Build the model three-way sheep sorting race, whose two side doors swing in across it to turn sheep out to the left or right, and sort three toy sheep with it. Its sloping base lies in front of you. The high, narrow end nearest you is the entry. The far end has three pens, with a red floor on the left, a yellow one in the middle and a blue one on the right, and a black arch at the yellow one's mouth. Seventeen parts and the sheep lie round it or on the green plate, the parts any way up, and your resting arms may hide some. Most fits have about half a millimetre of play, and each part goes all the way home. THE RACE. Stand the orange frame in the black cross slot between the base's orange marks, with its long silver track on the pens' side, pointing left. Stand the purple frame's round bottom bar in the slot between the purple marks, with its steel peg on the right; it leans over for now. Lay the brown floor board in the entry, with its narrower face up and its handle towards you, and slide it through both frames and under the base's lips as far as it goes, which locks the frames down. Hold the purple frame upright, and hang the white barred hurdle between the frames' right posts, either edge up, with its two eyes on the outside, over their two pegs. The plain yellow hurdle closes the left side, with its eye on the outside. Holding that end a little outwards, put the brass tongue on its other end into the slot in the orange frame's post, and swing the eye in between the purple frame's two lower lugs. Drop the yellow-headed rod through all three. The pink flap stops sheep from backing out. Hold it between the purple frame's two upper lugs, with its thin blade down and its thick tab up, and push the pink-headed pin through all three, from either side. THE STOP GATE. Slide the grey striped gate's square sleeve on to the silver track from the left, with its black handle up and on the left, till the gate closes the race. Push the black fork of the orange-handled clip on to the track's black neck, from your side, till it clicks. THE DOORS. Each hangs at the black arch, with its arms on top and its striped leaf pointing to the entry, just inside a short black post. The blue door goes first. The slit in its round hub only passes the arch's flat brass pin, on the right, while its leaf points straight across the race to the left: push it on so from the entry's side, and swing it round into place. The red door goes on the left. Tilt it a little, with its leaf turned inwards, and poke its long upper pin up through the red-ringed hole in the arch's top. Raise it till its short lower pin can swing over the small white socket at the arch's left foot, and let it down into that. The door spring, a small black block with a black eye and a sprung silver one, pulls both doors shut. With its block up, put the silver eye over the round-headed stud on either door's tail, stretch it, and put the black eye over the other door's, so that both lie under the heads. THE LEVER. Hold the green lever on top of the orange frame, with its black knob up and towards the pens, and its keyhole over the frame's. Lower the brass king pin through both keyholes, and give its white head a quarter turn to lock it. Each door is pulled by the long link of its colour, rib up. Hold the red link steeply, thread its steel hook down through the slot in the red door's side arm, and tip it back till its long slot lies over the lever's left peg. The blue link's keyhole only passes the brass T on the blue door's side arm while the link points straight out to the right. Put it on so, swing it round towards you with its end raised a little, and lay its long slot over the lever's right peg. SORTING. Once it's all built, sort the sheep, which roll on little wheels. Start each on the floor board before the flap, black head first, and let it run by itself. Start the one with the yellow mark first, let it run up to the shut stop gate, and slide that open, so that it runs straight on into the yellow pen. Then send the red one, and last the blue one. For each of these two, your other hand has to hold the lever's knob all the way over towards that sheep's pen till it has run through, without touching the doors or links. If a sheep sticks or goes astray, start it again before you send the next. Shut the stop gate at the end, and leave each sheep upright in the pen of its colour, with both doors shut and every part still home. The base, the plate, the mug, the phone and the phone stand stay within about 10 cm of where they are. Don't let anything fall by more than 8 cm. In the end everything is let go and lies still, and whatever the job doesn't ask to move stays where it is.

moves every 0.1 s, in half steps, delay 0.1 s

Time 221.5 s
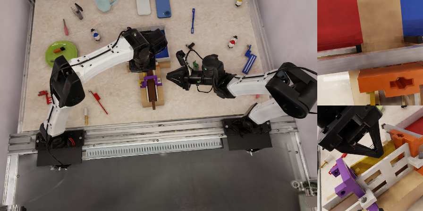C574 R508702340407530520533548581015 L484711351499599514600500503003

L496502501500500502497
L496502499499500504497
L498504500
L500502500499498504497
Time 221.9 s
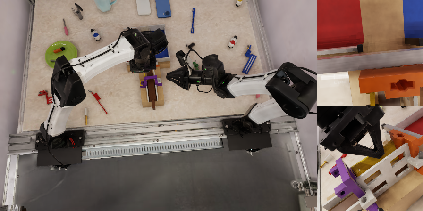C574 R508702340407530520533548581015 L485711351499599514600500506003

L500502500500494502497
L500502498500492502497
L500502498498492502497
L504502499500492500497
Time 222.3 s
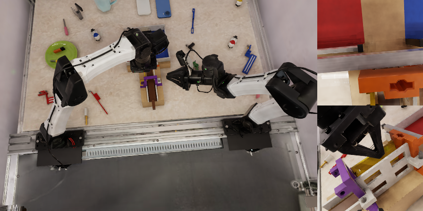C574 R508702340407530520533548581015 L485711351498599514600501507003

hold
hold
hold
hold
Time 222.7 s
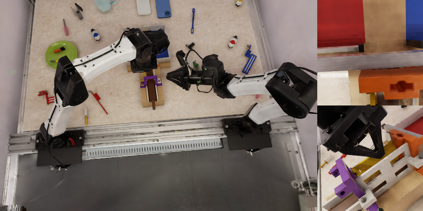C574 R508702340407530520533548581015 L485711351497599514600502510003

L500502500500498500514
L498502500500500500512
L498502500498500500510
L503492496
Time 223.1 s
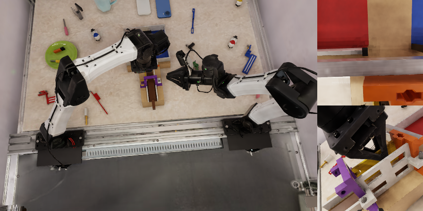C574 R508702340407530520533548581015 L484714352493599513599505512015

L507480495499504494500
L509478496499504494500
L506456491497512495500
L501432486496518499500
L478416508496530501500
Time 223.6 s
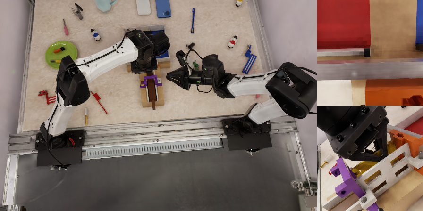C574 R508702340407530520533548581015 L485711352495599514599504510015

L450418527495540505500
L424440539494546511520
L408452548492548513520
L419456542494542509514
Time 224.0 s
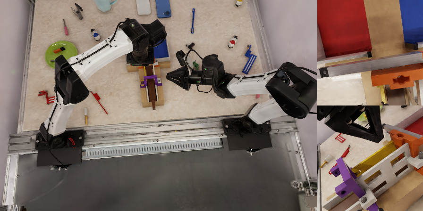C574 R508702340407530520533548581015 L478704358493599513600507494033

L426452535497546506500
L431448532497550504500
L438448527498546502500
L426456529495546505500
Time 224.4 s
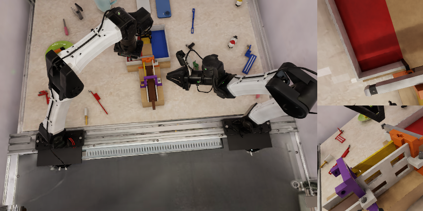C574 R508702340407530520533548581015 L469701364492599512597510478034

L419462530495546507500
L431466524495542505500
L425464523495546505500
L421462520495548505500
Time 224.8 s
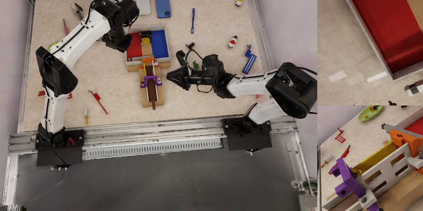C574 R508702340407530520533548581015 L457698371491599511590513459034

L430466514495544503500
L422470514495544505500
L420472516495548505500
L433476510495544503500
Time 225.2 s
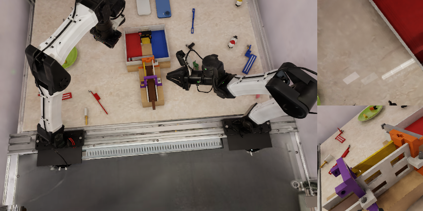C574 R508702340407530520533548581015 L446697374489599510581514443034

L424478513495546503500
L421478512495548503500
L435480510498542502500
L429480511498544502500
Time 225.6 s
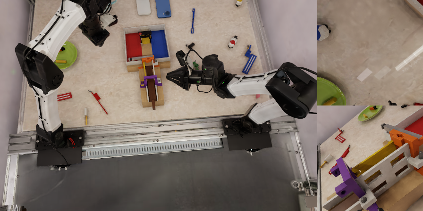C574 R508702340407530520533548581015 L434696376488599507569514429034

L425484511498548502500
L437486509498544500500
L429488509498546500500
L427490509498548500500
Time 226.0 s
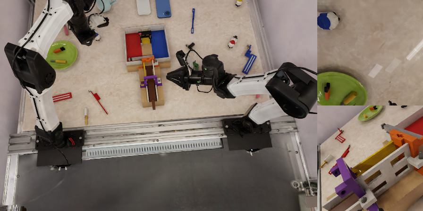C574 R508702340407530520533548581015 L424697378487599505557512419034

L440492505500542500500
L433494502500544500500
L429496499500548500500
L439494499500544500500
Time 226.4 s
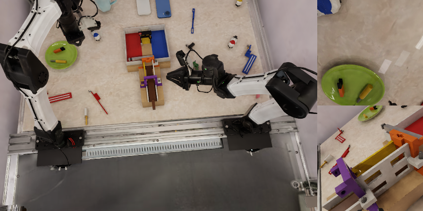C574 R508702340407530520533548581015 L413698378486599504542509410034

L431496498498544500500
L428498495498548500500
L441500491498542500500
L436500484498540500500
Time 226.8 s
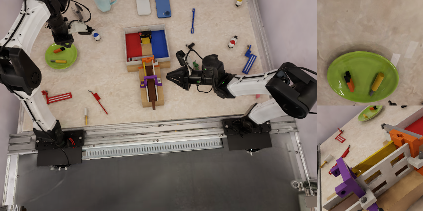C574 R508702340407530520533548581015 L402700377486599503525506403034

L444498486498536500500
L446500482498534500500
L459496488500526500500
L466496488500522498500
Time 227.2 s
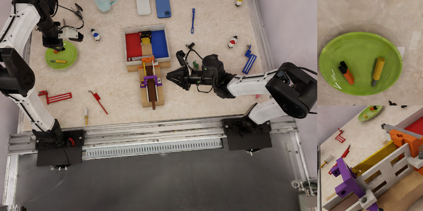C574 R508702340407530520533548581015 L393702375486599501512502401034

L474494489500520498500
L472494487500520498500
L474492487500518498500
L478492488502516498500
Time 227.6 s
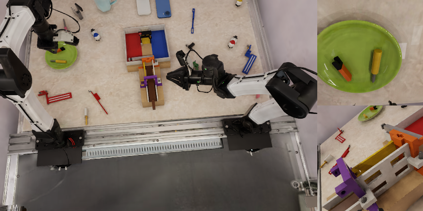C574 R508702340407530520533548581015 L387704373486599500503500400034

L481492490502514498500
L482492489502512498500
L481492490502512498500
L483492491500510498500
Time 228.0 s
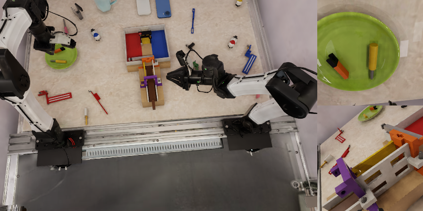C574 R508702340407530520533548581015 L385704372486599500499500400034

L489490492502508498500
L495488495502506498500
L497488495
L497488495
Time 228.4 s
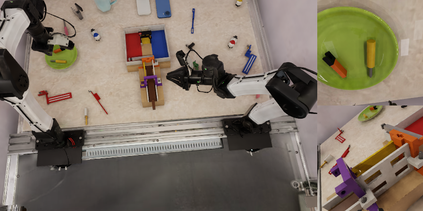C574 R508702340407530520533548581015 L384705371486599500496499400034

L499488496
L499488496
L499492496
hold
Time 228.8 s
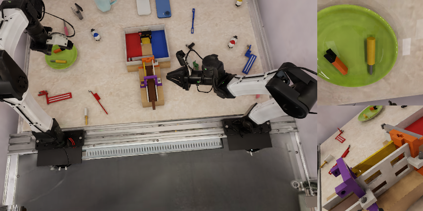C574 R508702340407530520533548581015 L383703371486599501495501400034

L503504496
L502506498
L504504499
L504504501
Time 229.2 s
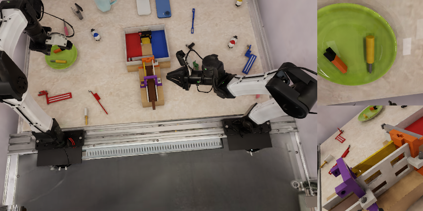C574 R508702340407530520533548581015 L383703371486599502495501400034

L504502501
L502502500
hold
hold
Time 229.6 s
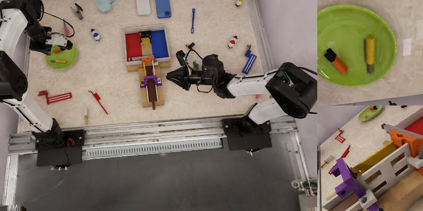C574 R508702340407530520533548581015 L383703371487599502495501400034

L509530508502502500500
L517558515506504501500
L516558515506504501500
L516560515506504501500
L515554517506504501500
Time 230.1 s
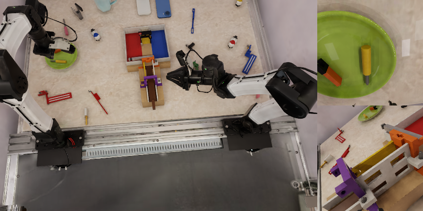C574 R508702340407530520533548581015 L384709370487599500494500400034

L512546512
L510550510
L508550514
L506546511
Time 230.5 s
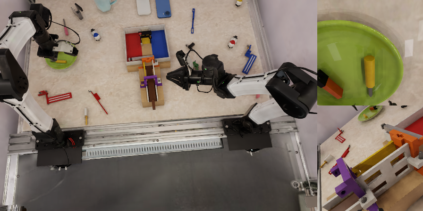C574 R508702340407530520533548581015 L385715370487599503493502400034

L504548509
L502542511
L502536509
L501536506
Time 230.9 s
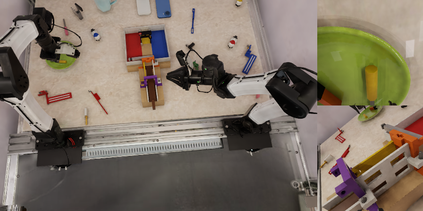C574 R508702340407530520533548581015 L385720370487599503493502400034

L499534506
L499534504
L500536502498502502500
L500536500
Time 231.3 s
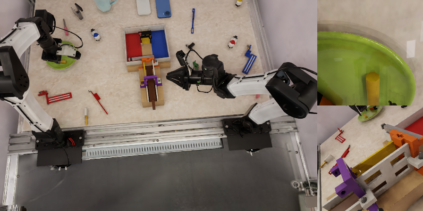C574 R508702340407530520533548581015 L385722370487599503493502400034

L500532500496502501500
L500526500
L500520502
L502516502
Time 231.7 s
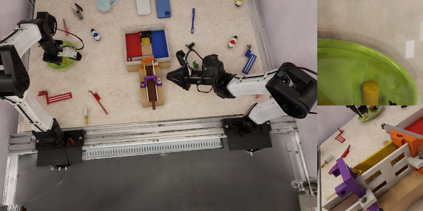C574 R508702340407530520533548581015 L385724370487599502493501400034

L502516502
L502514502
L500510500
L498504500
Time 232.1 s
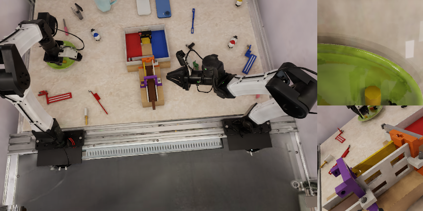C574 R508702340407530520533548581015 L385726370487599501492500400034

hold
hold
L498498500500500502471
L498498500500500502471
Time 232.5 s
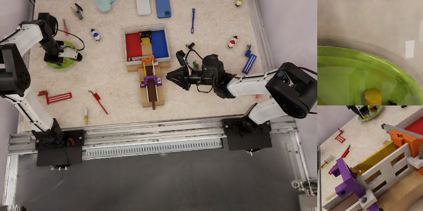C574 R508702340407530520533548581015 L385726370487599502492501400029

L498498500500500502481
L498498500500498502494
L498500500500498500494
L498498500500498500494
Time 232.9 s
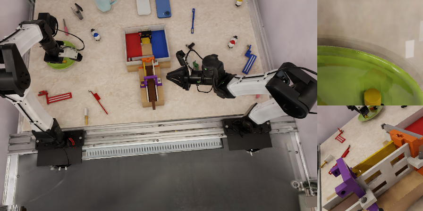C574 R508702340407530520533548581015 L385726370487599502492501400012

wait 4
R504506491501502484500 L504474499500496498490
R507512483502504466500 L508448499501492496490
R505486472511504453500 L533426518512486488490
R504458466520502447500 L556408541528482481490
R504462468525500444500 L579412547537480474490
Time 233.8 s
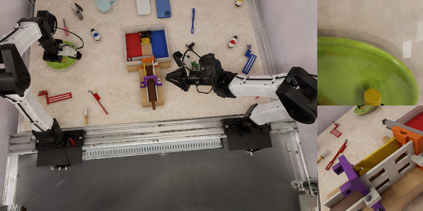C574 R506699338410539521537543582015 L385723371487599501496501400012

R507488471523502439500 L595418548541478467490
R516524479516502444500 L581432543536480470490
R514538480516502444500 L581442543535480466490
R505534483518500448500 L585446544535480464490
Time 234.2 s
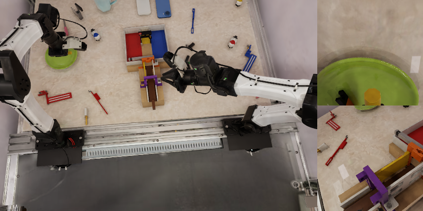C574 R503690333420554525543523587015 L397714376498599514506514401012

R496524487518500457500 L578450541532484467490
R485512481519496463500 L589444537533484463490
R484506479521494465500 L593438537534484459490
R483502481520494471500 L583442534532486461490
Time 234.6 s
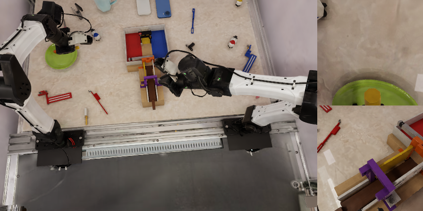C574 R499690329428564528543509590015 L408711379508597525515523404012

R492504488514496478500 L590436533532488457490
R508512499509502483500 L593432533531488453490
R515516505506504487500 L588436528528490456490
R511512504504502491500 L597430526529492452490
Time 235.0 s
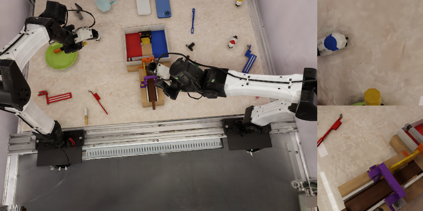C574 R497690327432567529541502591015 L418707382521592534525528407012

R508508501503500492500 L602426523530492449490
R506508501503500494500 L592428521527494452490
R504506501 L596424518526496448490
R502504500 L601420517526498446490
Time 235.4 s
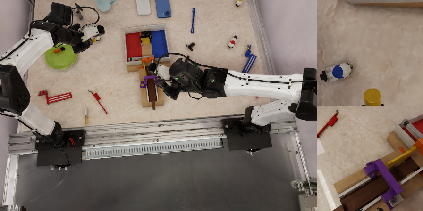C574 R498691328434568531542500591015 L430703382534585541534529411012

L591426513524500449490
L599422504522502447490
L602418500523504443490
L589422500520504449490
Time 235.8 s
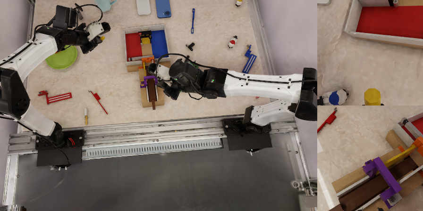C574 R498691328434569531542499591015 L440700381546577544540526412012

L593420491518508444490
L596416487519510442490
L584422485518510448490
L588422474516514446490
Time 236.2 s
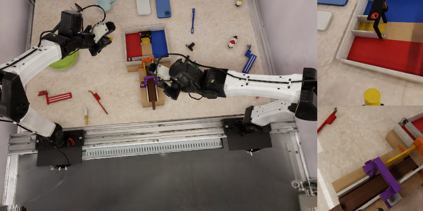C574 R498691328434569531542499591015 L450698378559567544544519412012

L591418468515516442490
L577422469516514448490
L579420458512518445490
L578416449512520443490
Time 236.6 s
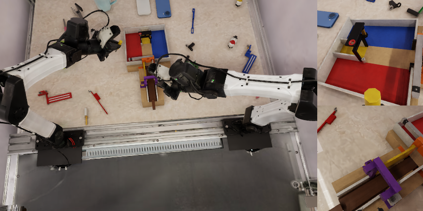C574 R498691328434569531542499591015 L460697373572556541543510410012

L568418453513518450490
L566422441511522449490
L561420434509524449490
L552424436509524453490
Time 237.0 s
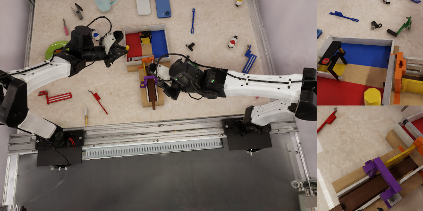C574 R498691328434569531542499591015 L469695364584542534539499408012

L550426426506526454490
L547424421506528454490
L536428436509524461490
L530432434509524463490
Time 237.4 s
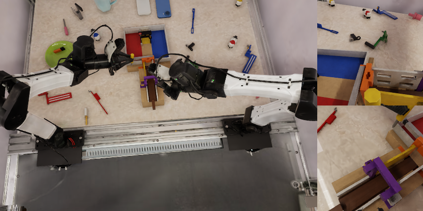C574 R498691328434569531542499591015 L475695353592532524529488405012

L526436436508524465490
L525442431508524467490
L525442431510524467490
L519438453513520472490
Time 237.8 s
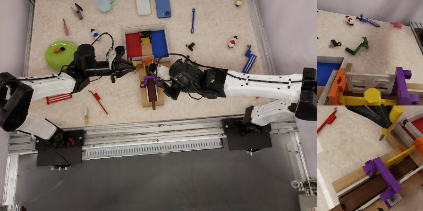C574 R498691328434569531542499591015 L478694344596525516521482404012

L515446462513516474490
L514456466512514478490
L512464470511512482490
L515474474511510484490
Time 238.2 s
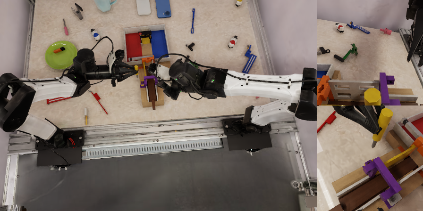C574 R498691328434569531542499591015 L479692341597519513517481403012

L513480484511508486490
L512488488510506488490
L510486490510506490490
L510484492510506490490
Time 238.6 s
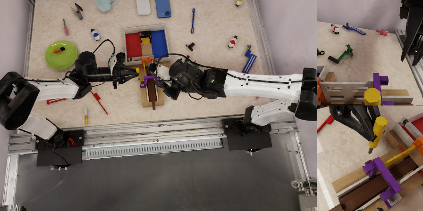C574 R498691328434569531542499591015 L480694339598517511514481403012

L510484492510504490490
L510490492510504492490
L508488491510504492490
L505480493510504492490
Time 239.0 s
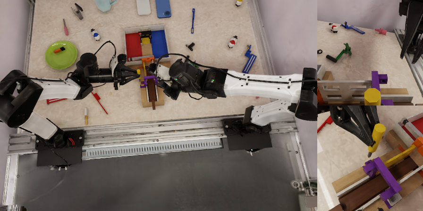C574 R498691328434569531542499591015 L481696338598518510513480403012

L505476497510502492490
L505476497510502492490
L505476497510502492490
L505476497510502492490
L505476497510502492490
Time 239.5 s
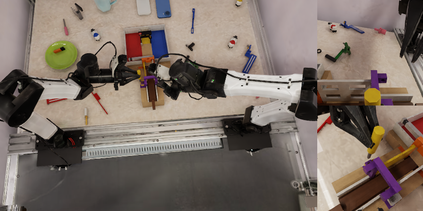C574 R498691328434569531542499591015 L481695338598517510513481403012

L503480496507502493490
L500486498505502495490
L500492498
L500494498
